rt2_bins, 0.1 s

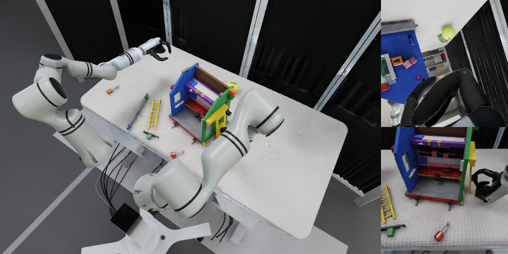R 429 -128 68, 89 45 -10, -3 -16 -99, 19, tips -15 98 107, -32 116 133, -29 87 77, -41 86 60, -60 81 54. L 567 269 193, 30 -91 -30, 93 21 30, 25, tips 16 94 111, 41 115 138, 36 84 80, 48 85 63, 64 81 53. Camera -136 -338 976, 46 31 -83, 57 -82 0

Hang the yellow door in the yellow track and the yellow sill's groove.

0 128 130 128 128 128 128 255 128 128 128 128 128 128 128 128 128 128 128 128 128 128 128 128 128 128 128 128 128 177 128 128 128 128 128 128 128 128 128 128 128 128 128 128 128
